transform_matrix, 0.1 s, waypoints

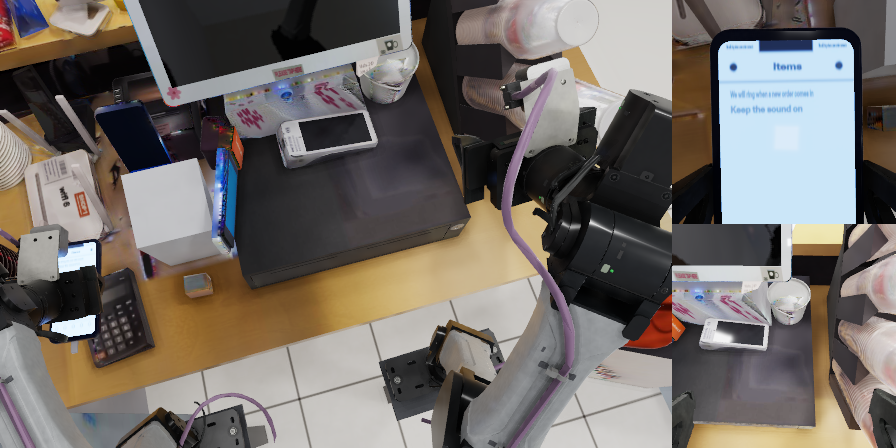R 203 -280 460, 83 2 -56, 3 -100 0, 89. L 259 300 193, 40 -8 -91, -14 -99 2, 72. Camera -26 -26 963, 33 -10 -94, -28 -96 0
right matrix: 0.562 0.026 0.827 0.203 0.015 -1.000 0.021 -0.280 0.827 0.000 -0.562 0.460; gripper: 0.089
left matrix: 0.906 -0.135 0.402 0.259 -0.114 -0.990 -0.077 0.300 0.409 0.024 -0.912 0.193; gripper: 0.072

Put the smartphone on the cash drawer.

right matrix: 0.559 0.025 0.829 0.203 0.019 -1.000 0.017 -0.280 0.829 0.006 -0.560 0.460
left matrix: 0.943 -0.053 0.328 0.275 -0.039 -0.998 -0.048 0.201 0.330 0.033 -0.943 0.233; gripper: 0.031
